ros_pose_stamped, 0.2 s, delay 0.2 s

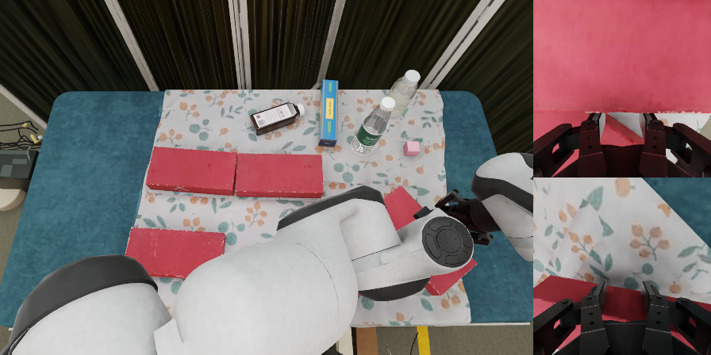R 428 -426 108, 8 31 -95, -73 -63 -26, 40. L 348 -309 101, 10 -17 -98, -77 -63 3, 40. Camera 222 -9 852, 38 0 -93, 4 -100 1
right_pose: {position: {x: 0.4284, y: -0.4258, z: 0.1080}, orientation: {x: -0.901, y: 0.402, z: 0.030, w: 0.160}}
right_gripper: {position: 0.0400}
left_pose: {position: {x: 0.3482, y: -0.3092, z: 0.1010}, orientation: {x: 0.900, y: -0.425, z: 0.081, w: 0.054}}
left_gripper: {position: 0.0396}

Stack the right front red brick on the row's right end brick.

right_pose: {position: {x: 0.3934, y: -0.3497, z: 0.1107}, orientation: {x: -0.837, y: 0.520, z: 0.022, w: 0.169}}
right_gripper: {position: 0.0401}
left_pose: {position: {x: 0.3566, y: -0.2547, z: 0.1198}, orientation: {x: 0.834, y: -0.533, z: 0.108, w: 0.091}}
left_gripper: {position: 0.0394}
